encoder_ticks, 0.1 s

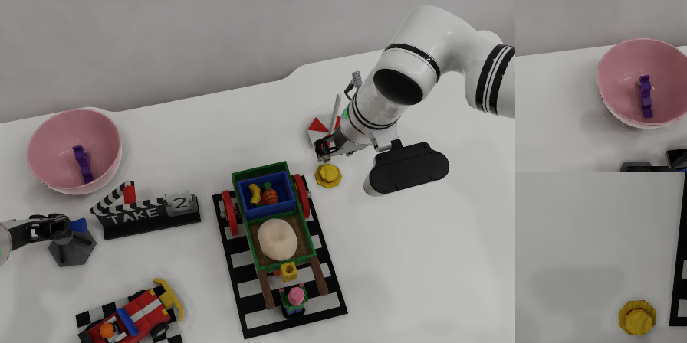R joints 69 96 -147 -46 74 57 -138, 474 -152 93, 26 1 -97, -5 100 0, 32. L joints -21 -84 108 93 -44 -63 -22, 438 290 148, 50 -9 -86, -16 -99 1, 59. Camera 111 68 804, 45 -11 -89, -25 -97 0
2834,3138,373,1519,2890,2693,475,32,1814,1092,3279,3104,1548,1335,1794,59

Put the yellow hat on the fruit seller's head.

2828,3154,369,1537,2886,2678,464,42,1814,1092,3279,3104,1548,1335,1794,60
